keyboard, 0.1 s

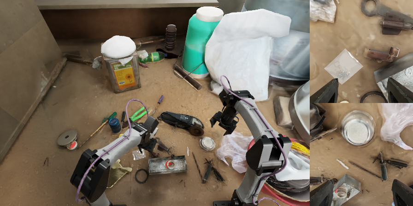R 341 715 411, -8 99 -8, 72 0 -69, 65. L -48 797 360, 7 98 20, 91 2 -42, 53. Camera 916, 0 77 64, 100 1 0

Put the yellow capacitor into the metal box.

R> x1 L> a12 r1 w6 e3 x1
